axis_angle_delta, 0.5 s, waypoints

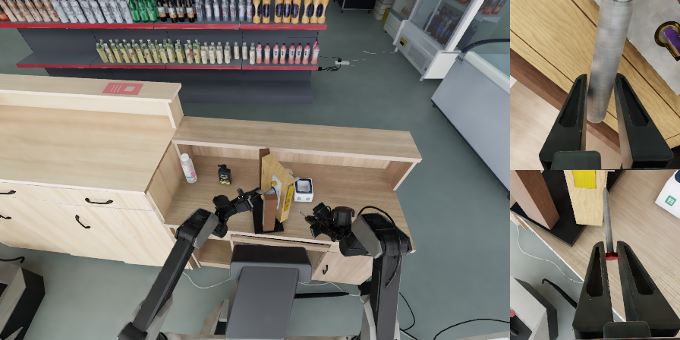R 412 -203 163, 66 55 -51, 64 -77 0, 9. L 522 0 194, 55 -83 14, -55 -48 -68, 19. Camera -59 5 1013, 65 1 -76, 1 -100 0

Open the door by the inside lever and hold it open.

right position: 0.0 0.0 0.0; rotation: -0.42 0.26 -0.87 0.1; gripper: 0.0
left position: -1.1 -2.0 -0.5; rotation: -0.88 0.07 -0.48 2.5; gripper: 0.0
